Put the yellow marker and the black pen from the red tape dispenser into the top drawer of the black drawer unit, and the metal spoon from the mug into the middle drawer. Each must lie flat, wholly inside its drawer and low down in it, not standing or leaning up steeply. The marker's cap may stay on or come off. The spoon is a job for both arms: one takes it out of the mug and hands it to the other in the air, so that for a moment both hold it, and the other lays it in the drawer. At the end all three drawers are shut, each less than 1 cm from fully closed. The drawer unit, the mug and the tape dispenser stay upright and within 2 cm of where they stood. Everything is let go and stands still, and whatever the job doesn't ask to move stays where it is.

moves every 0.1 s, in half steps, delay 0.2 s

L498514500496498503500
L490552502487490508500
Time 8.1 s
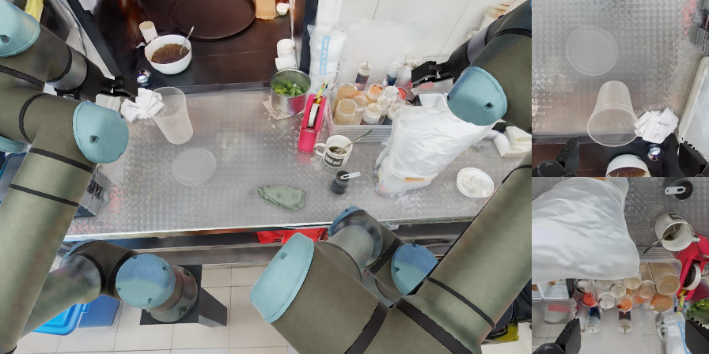C561 R591628380499587549400500498088 L408630376497589546400498498087

L476606500472480518500
L461652494460472530500
L444678480454468546500
L430686464452466558500
L415676448456470572500
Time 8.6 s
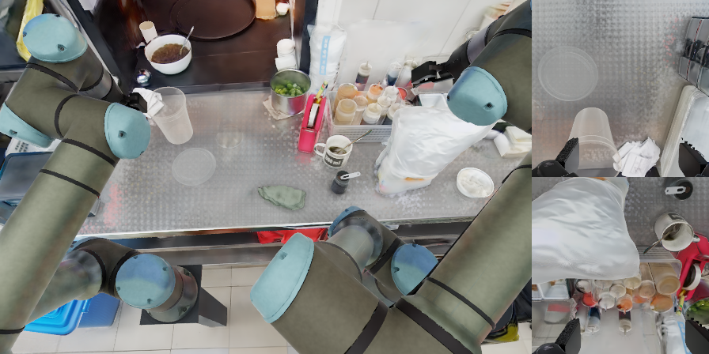C561 R591628380499587549400500498088 L403650376480594528402483487087

L406652442462478581500
L402620442469490588500
L404586454477502589500
L414556467483514586500
L429534483488524577500
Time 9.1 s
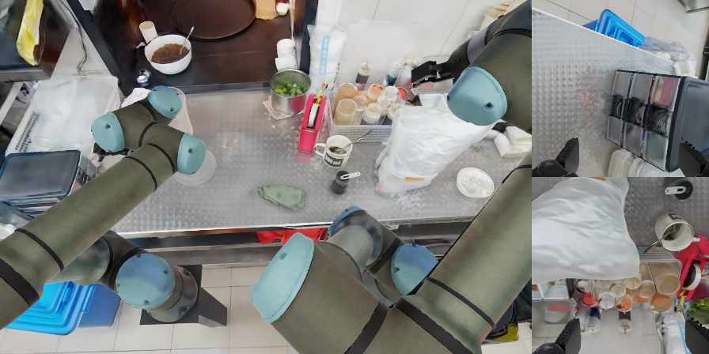C561 R591628380499587549400500498088 L383685364427568494434427485087

L447518496490530564500
L462510504494530550500
L477506508495526535500
L487504506497516523500
L495500505498508510500
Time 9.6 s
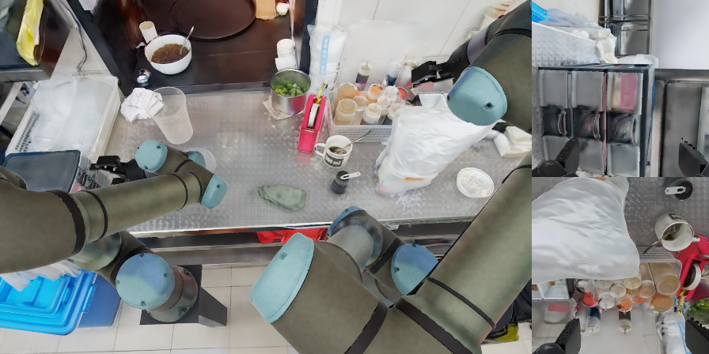C561 R591628380499587549400500498088 L369692361402521507479402500087

hold
hold
hold
hold
L488500502500500500460
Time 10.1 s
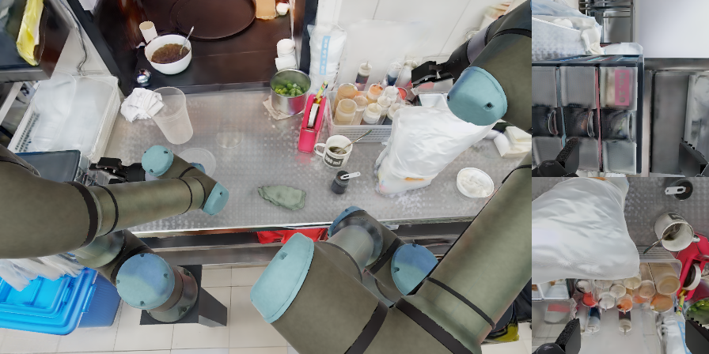C561 R591628380499587549400500498088 L368692362402514512486401502087

L476502504500500500460
L466502503500500500460
L472502502500500500460
L472500502500500500470
L470500505500500500477
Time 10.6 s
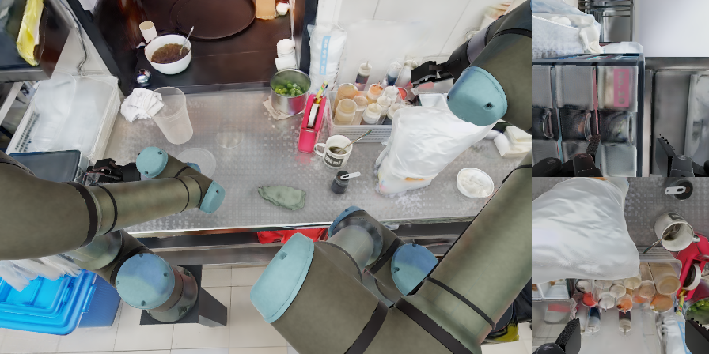C561 R591628380499587549400500498088 L364692362402514512487401502052

L478500503500500500493
L482500503
L484500500
L478500501
L478500501
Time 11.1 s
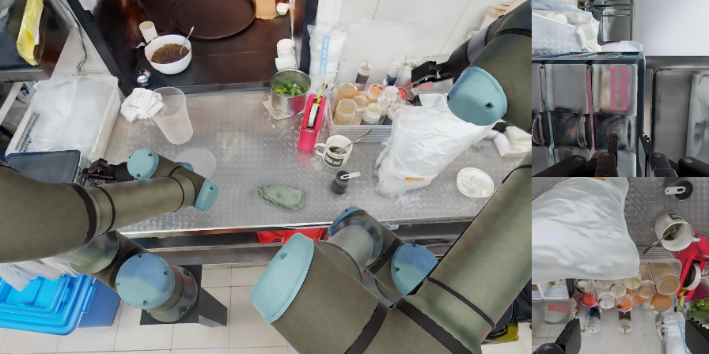C561 R591628380499587549400500498088 L359692363402514512487401502022

L478500503
L478500503
L486500502
L494500499
L500500500500500500478
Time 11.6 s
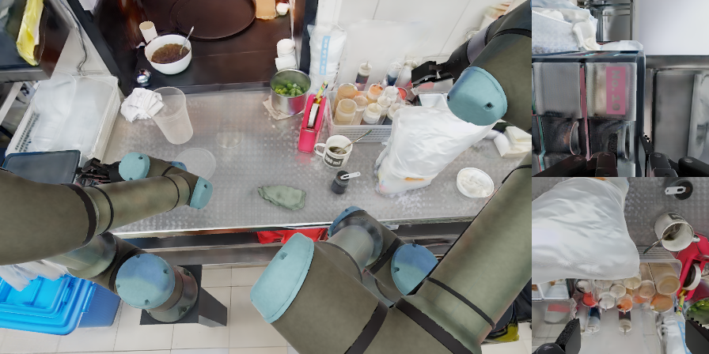C561 R591628380499587549400500498088 L354692364402514512487401502022

L500500500500500500478
L500500500502500500480
L500500500500500500495
L500500500500500500495
L500500500500500500495
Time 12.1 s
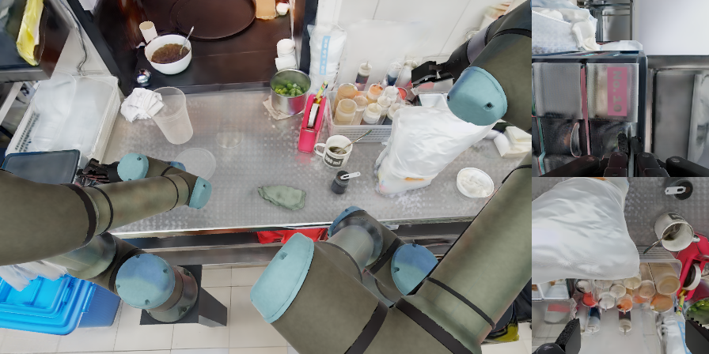C561 R591628380499587549400500498088 L353692363402514512487401502005

hold
hold
hold
hold
L512500500
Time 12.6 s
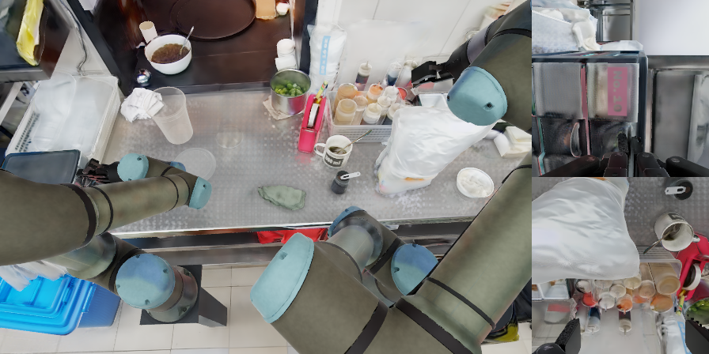C561 R591628380499587549400500498088 L353692363402514512487401502005

L523500503
L533500503
L527500502
L527500502
L529502502
L533502503
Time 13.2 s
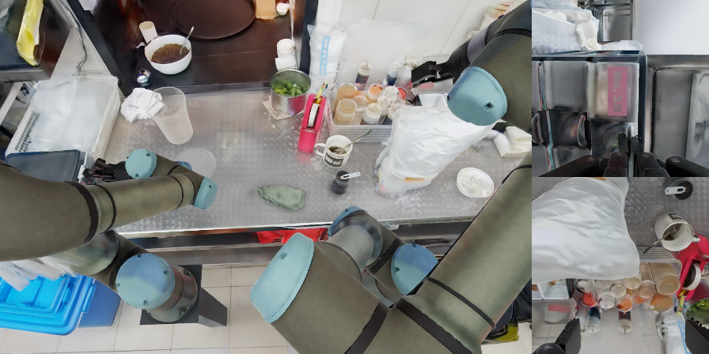C561 R591628380499587549400500498088 L358692364402514512487401502005

L533500501
L533500501
L535500501
L529500502
L527500502
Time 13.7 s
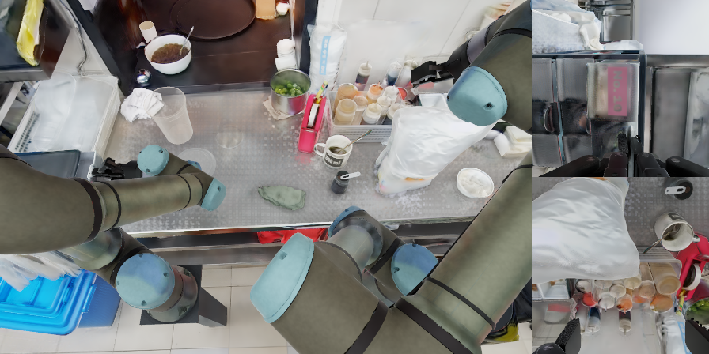C561 R591628380499587549400500498088 L365692364402513512487401502005

L529500502
L533500503
L533500503
L533500503
L535502501
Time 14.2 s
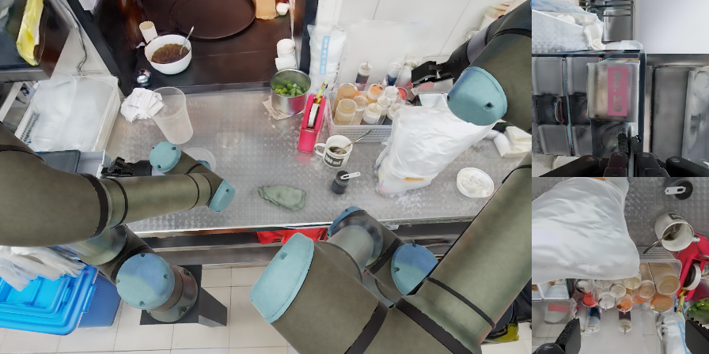C561 R591628380499587549400500498088 L372692364402514512487401502005

L535500501
L522500501
L520500501
L525500502
L533500503
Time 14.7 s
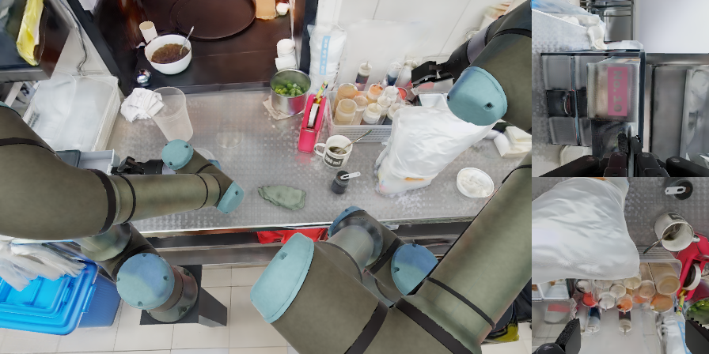C561 R591628380499587549400500498088 L379692365402514512487401502005

L533500503
L533500501
L535500501
L524500500
L522502501
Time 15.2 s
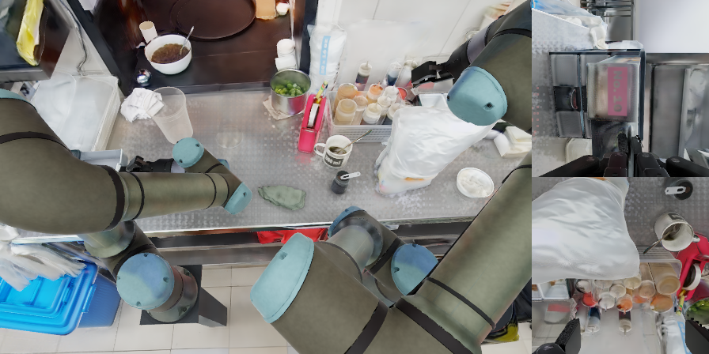C561 R591628380499587549400500498088 L385692365402514512487401502005

L525500502
L533500501
L520500501
L508500501
L500500500500500500525
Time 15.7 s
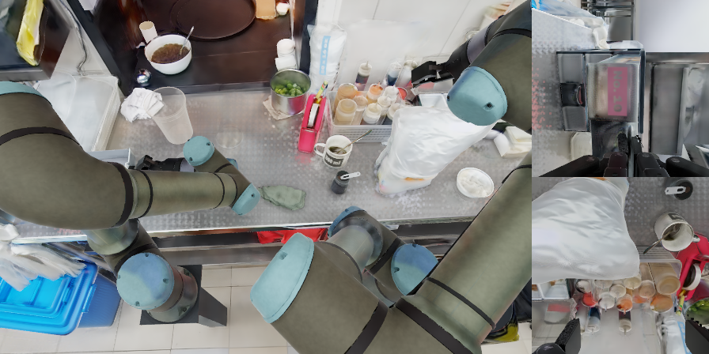C561 R591628380499587549400500498088 L392692365402514512487401502005

L500500500500500500525
L500500500500500500524
L500500500500500500511
hold
hold
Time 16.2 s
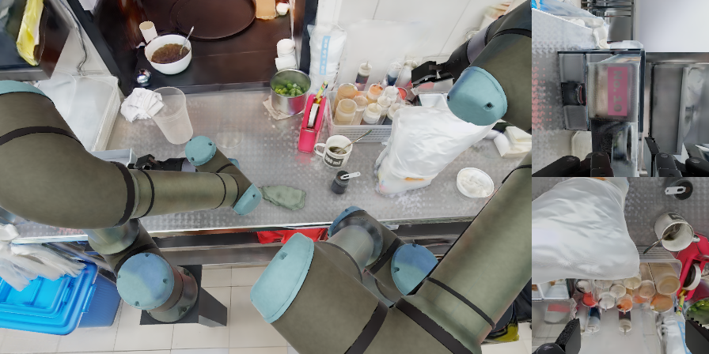C561 R591628380499587549400500498088 L392692366402514512487401502030

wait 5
L510500498
L518498497
L524498496
L522498497
L514498498
L514490498
L516482500
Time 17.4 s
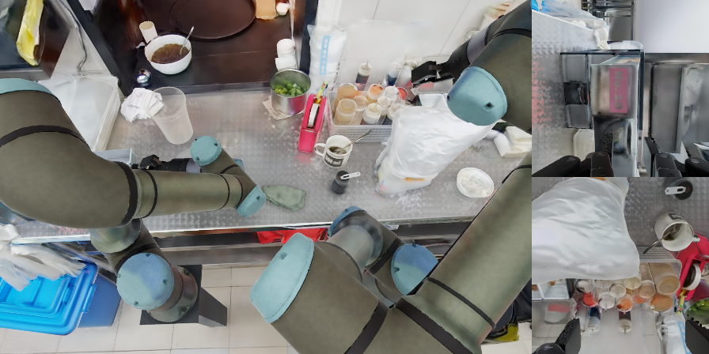C561 R591628380499587549400500498088 L396692365402514512487401502030

L520478499
L514474498
L510470498
L506472499
L504484499
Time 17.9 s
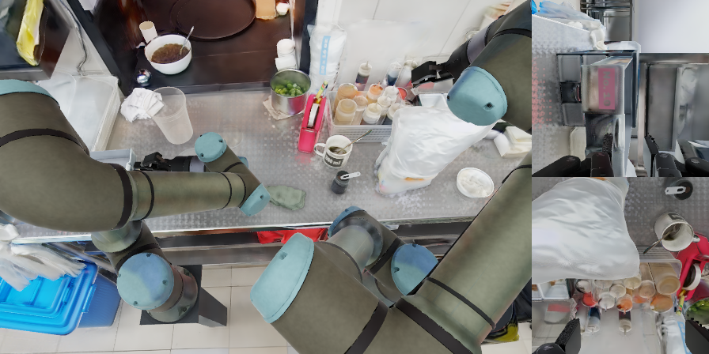C561 R591628380499587549400500498088 L399688365402513512487401502030

L500494500
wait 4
L504504497499498496500
L513514492495492491500
L528530484489482479500
L547544479481476469500
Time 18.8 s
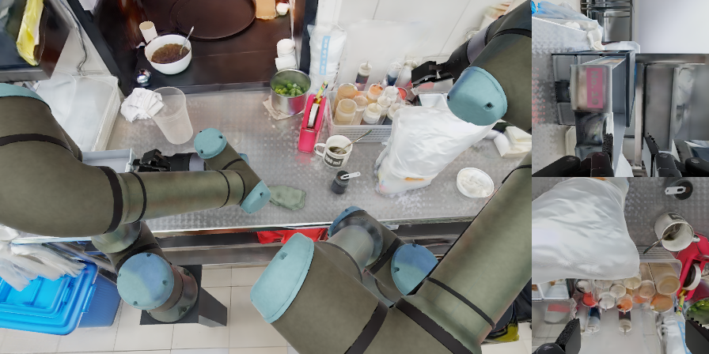C561 R591628380499587549400500498088 L400685364402515512485401502030

L568556479477472455500
L595564483473472443500
L620568493470476434500
L645564508470484424500
L664552525471492417500
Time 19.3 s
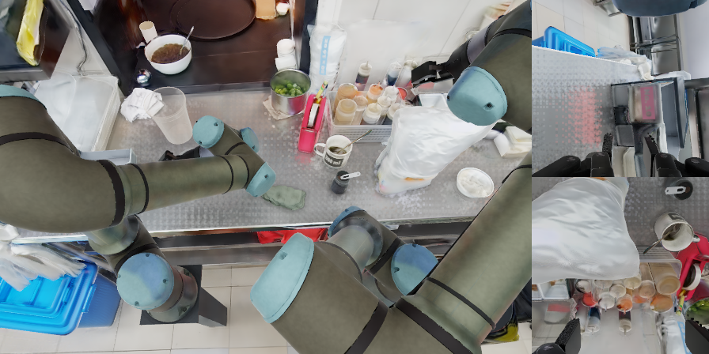C561 R591628380499587549400500498088 L415697361412545488453412512030

L678534541476500413500
L682514553483510414500
L675494560489516417500
L657478561495520426500
L632468556498520438500
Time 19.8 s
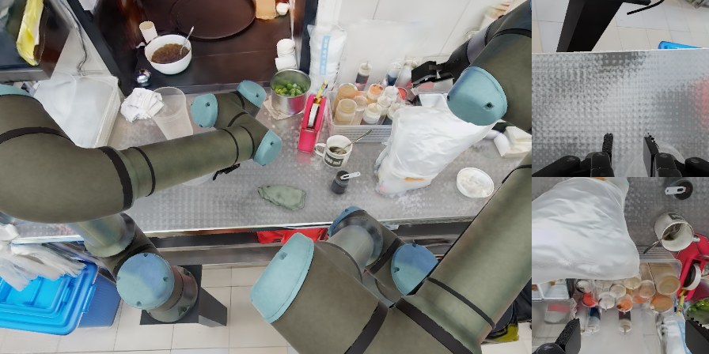C561 R591628380499587549400500498088 L453705368457587474410463524030

L600468545503516451500
L561478529503510469500
L526492512502504488500
L507498503
hold
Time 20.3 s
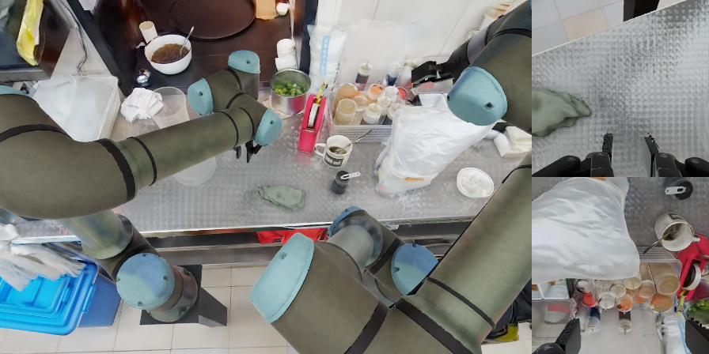C561 R591628380499587549400500498088 L477699379492597477407501536030

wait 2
L514500510499502496500
L546500535502508484500
L591498575505516467500
L629494616510524450500
L655488650519530440500
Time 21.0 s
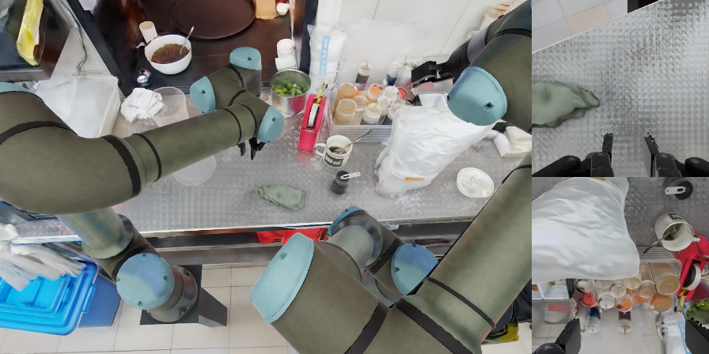C561 R591628380499587549400500498088 L483699383498597478408507539030

L666482673526536433500
L662474683536540430500
L648470684542544431500
L624466671547544436500
L599468653548540446500
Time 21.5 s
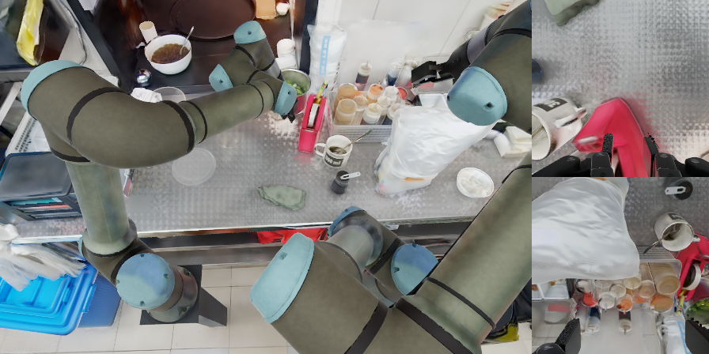C561 R591628380499587549400500498088 L518695419541591491434537565030

L570472625546534454500
L546480590537526466500
L525488555525518478500
L510496523511508490500
L501500506
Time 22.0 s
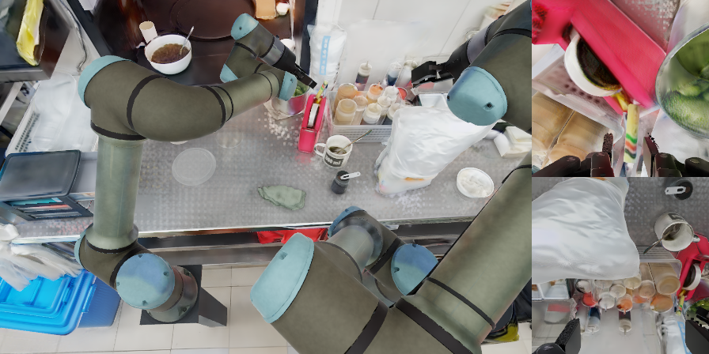C561 R591628380499587549400500498088 L537688448572570503469528591030

hold
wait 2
L506510499500502500495
L512520498502502502495
L518528499502504502495
L518526499
